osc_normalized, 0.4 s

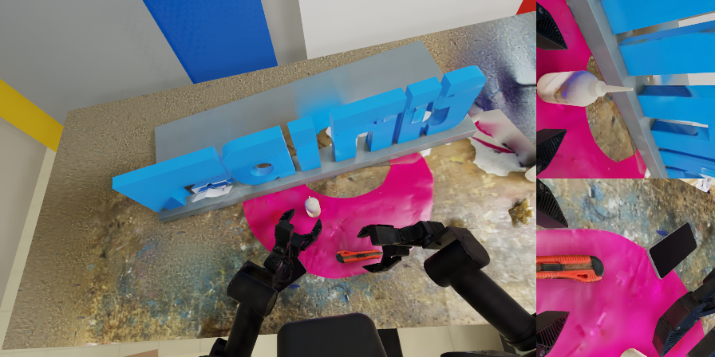R 319 -115 64, -1 64 -77, 100 1 0, 90. L 454 44 93, 76 -42 -50, -48 -88 0, 87. Camera 146 -40 1091, 42 19 -89, -5 -97 -23

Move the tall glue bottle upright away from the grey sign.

[0.000, 0.000, 0.000, 0.000, 0.000, 0.000, -0.76, 0.115, -0.048, -0.079, 0.000, 0.000, 0.000, -0.69]
